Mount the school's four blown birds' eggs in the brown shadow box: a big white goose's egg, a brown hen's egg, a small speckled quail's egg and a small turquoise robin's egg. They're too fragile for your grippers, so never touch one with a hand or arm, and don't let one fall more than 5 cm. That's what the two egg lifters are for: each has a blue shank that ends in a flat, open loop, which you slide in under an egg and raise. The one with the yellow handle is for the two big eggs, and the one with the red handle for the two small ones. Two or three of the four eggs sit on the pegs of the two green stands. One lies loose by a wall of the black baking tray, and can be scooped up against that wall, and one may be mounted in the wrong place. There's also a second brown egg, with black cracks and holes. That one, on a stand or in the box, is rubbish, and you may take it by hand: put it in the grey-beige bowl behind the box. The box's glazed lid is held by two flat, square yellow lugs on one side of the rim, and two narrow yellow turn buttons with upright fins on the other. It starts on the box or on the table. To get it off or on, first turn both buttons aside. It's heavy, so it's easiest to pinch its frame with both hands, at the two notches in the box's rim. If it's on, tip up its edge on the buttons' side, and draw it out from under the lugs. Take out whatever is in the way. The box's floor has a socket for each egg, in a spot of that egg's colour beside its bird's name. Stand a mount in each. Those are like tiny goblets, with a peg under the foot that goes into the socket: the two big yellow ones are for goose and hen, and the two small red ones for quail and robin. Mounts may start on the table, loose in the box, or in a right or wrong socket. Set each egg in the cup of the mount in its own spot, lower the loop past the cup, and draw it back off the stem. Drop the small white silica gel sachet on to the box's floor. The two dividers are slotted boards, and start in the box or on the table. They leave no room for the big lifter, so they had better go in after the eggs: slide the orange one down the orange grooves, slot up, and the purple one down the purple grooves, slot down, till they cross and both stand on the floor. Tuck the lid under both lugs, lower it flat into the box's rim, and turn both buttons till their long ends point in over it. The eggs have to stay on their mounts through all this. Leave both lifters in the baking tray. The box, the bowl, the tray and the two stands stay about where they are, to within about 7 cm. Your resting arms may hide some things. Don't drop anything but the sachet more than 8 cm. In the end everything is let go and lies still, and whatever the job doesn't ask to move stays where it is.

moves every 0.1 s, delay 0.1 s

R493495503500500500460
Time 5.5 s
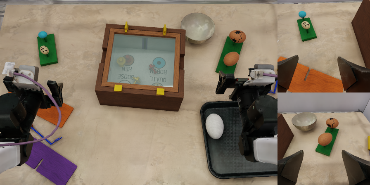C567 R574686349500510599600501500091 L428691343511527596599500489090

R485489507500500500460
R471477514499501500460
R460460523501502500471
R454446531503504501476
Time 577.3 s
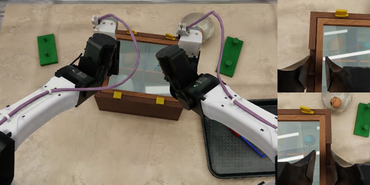C567 R530681351512557581599499486032 L477683359511559580599500487032

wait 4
R501491499 L499492500
R501482499 L499483499
R502469501500499500491 L497470499
R501455503501498501491 L495458499
R493457509503491502494 L484458492500501500500
R488464512504484503500 L471464483
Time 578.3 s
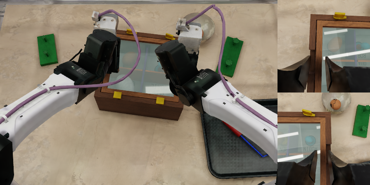C567 R529677351512558581599499487024 L478679359511560580599500486032

R484475515504477502500 L462474476499502501500
R480478519505474503500 L457485474498503503500
R476477522507472504500 L458495473496503504528
R472476523508470504500 L461500473495504505528
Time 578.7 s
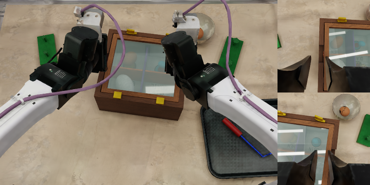C567 R526673354497558581600501504024 L470669354513557581599498486036

R470478524508469504500 L463500473495505504520
R469479525508469504500 L463498473496505504500
R468482526509469504500 L463497473496505504500
R468483524509469505500 L464498472496506504500
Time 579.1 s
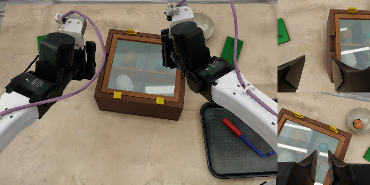C567 R520671360474555579596504528024 L459669347514560579599499484060

R468483523509468505500 L464499472496506504500
R468482523509468505500 L464501471495506503500
R468482523510468505500 L465501470495506503500
R469484522510468505500 L466501470495507503500
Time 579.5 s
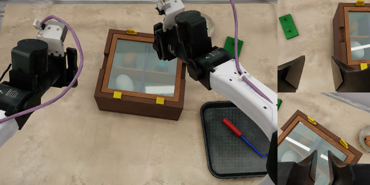C567 R512671365453552571585506552024 L449666341515560578598499482060

R469487520510468505500 L467502469495507503500
R470488519510468505500 L468503469495508503500
R471489518510468505500 L472504471494507503500
R472489517510468506500 L477505473494508503500
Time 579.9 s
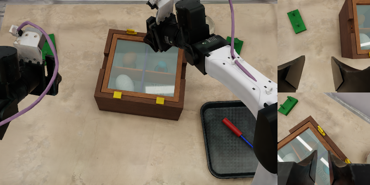C567 R505672372434547559569506572024 L438664335516561578598500480060

R473491516509468506500 L487506479495507502500
R475494513508468505500 L494507484495506502500
R482496506506475503500 L500507488496505501500
R485497502505477503500 L500506490496504501500
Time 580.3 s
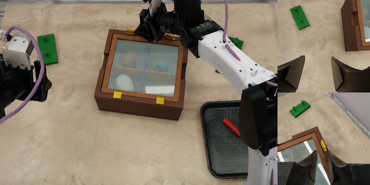C567 R497672379419540543549503587024 L433664331518563576597500477060

R488498499504479502500 L499506491497503501500
R488495503504480503500 L498505492497502501500
R492497503503483503500 L498504494
R495500500501485502500 L498502496
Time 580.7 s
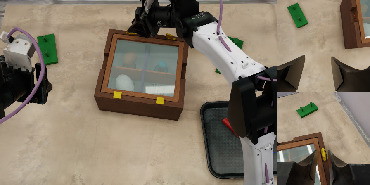C567 R492672381413538531534501594024 L433665330519565574597500475060

R496500499501486502500 L499501498
R495498499501486502500
R495499499501486502500
R497499498501488502500
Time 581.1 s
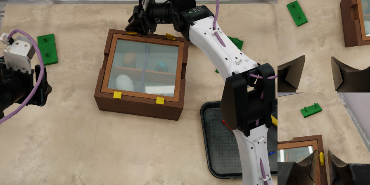C567 R490673383410537523524499597024 L433666329519566573597500474060

R501500496500491502500
R503499494499493502500
R504496496500495502500
R503494497500496502500
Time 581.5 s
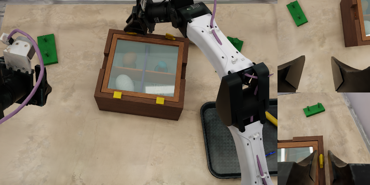C567 R489674383409537518519499598024 L433666329519566573597500474060

R503495498500496502500
R502495498500497502500
R502497499
R501501498
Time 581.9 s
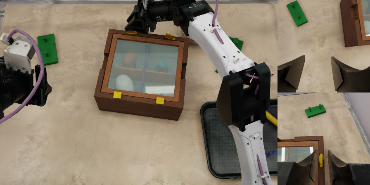C567 R490673383408535516516499599024 L433666329519566573597500474060

R499501498
hold
hold
hold
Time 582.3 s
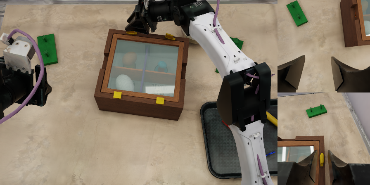C567 R490673382407535514515500599024 L433666329519566573597500474060

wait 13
R499505500
R498509499
R497511499
R497509498
R496505499501501501500
R496504499502502501500
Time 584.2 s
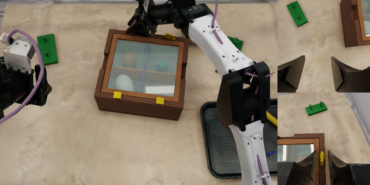C567 R490677382408536515516501599024 L433665329519565573597500474060

R496504498
R495497499503502501500
R496494498
R496494497
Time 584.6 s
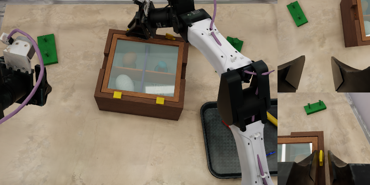C567 R490680383407534516517500599024 L433665329519565573597500474060

R496494495
R497494495
R497494495
R497494495
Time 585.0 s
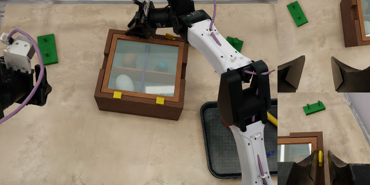C567 R490680383408534517518499598024 L433665329519565573597500474060

R497495495
R497495495
R499495497
R500495498
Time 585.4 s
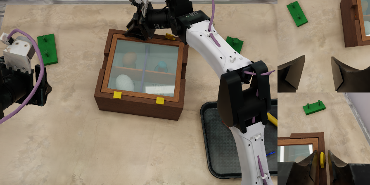C567 R489680382408535518519499598024 L433665329519565573597500474060

R502495500
R501495500
R501495501
R501495501
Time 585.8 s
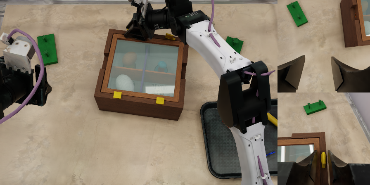C567 R489680381408536517518500598024 L433665329519565573597500474060

R501495501
R501495501
R501495501
R501495501
R501496501
R500497501
R500498501
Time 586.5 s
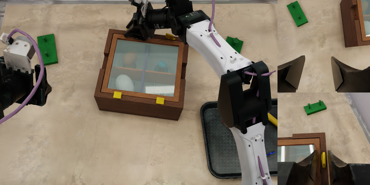C567 R489679381408536517518500598024 L433665329519565573597500474060

hold
hold
hold
hold
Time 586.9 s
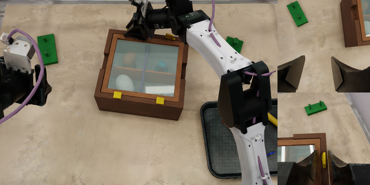C567 R489679381408535517518500598024 L433665329519565573597500474060

R499499501500500500482
R499499501500500500482
R499499501500500500488
hold
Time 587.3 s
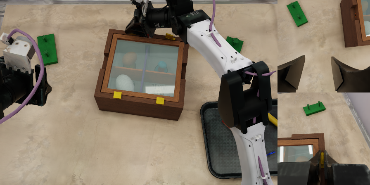C567 R489678382408535518519498598005 L433665329519565573597500474060

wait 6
R500502496
R500504494497500499500
R500504494497502499500
R500504494497504500500
R500504494497506500500
R500504495497508499500
R500505494497508499500
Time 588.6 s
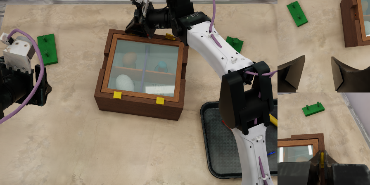C567 R489678382408534521521498598005 L433665329519565573597500474060

R500505494497509499500
R499505494497510499500
R499505493497511499500
R499505493496512499500
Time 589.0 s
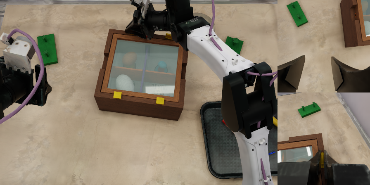C567 R489678382410534528529498596005 L433665329519565573597500474060

R498505493497512499500
R498505493496513499500
R498505492496514499500
R497505492497515499500
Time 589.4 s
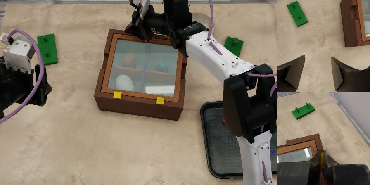C567 R489678383414534538540498591005 L433665329519565573597500474060

R497504492497516500500
R496504493497517500500
R496504493497518500500
R495503493497519500500
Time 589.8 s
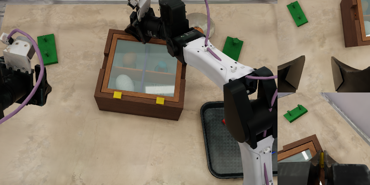C567 R489678383421535551554498584005 L433665329519565573597500474060

R495503493498520501500
R494502494499521501500
R494502494499521501500
R494501495499522501500
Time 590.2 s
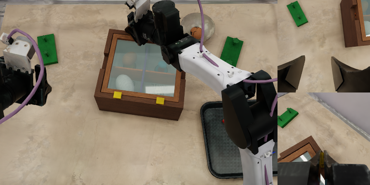C567 R490678384433535565569499572005 L433665329519565573597500474060

R493501495500522502500
R493500496501522502500
R493499496502522502500
R493499497502522502500
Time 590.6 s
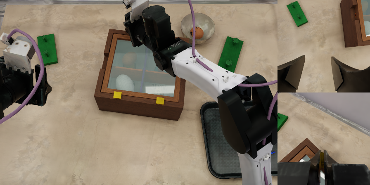C567 R490678384448537577583500556005 L433665329519565573597500474060

R493498498503522502500
R493498498503522502500
R494497500503522502500
R494497501503521502500
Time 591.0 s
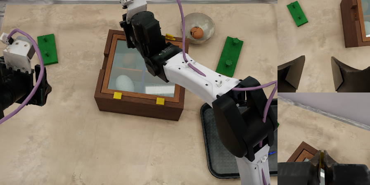C567 R491678384464537586592500539005 L433665329519565573597500474060

R494497502503521502500
R494497502503520502500
R494497502503519502500
R495497502504518502500
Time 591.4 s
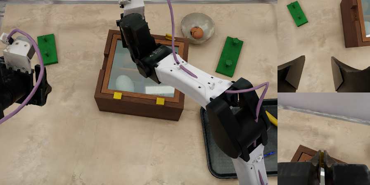C567 R491678384479538590597500522005 L433665329519565573597500474060

R495497502504517502500
R495497502505517502500
R496497502505516502500
R496497502505515502500
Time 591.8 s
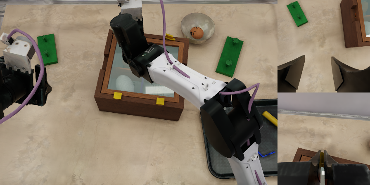C567 R491678384492538592600500509005 L433665329519565573597500474060

R496498502505514502500
R497498502505514501500
R497498502505513501500
R497498502505513501500
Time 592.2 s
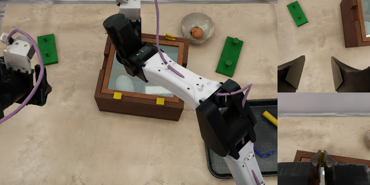C567 R492678384500538592600500500005 L433665329519565573597500474060

R497498502505512501500
R499499501505511500500
R501500500505510500500
R500500500505509500500
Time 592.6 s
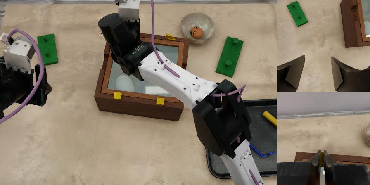C567 R492678384506538592600500493005 L433665329519565573597500474060

R500500500505508499500
R500500500504507499500
R500500500504507499500
R500500500504507499500
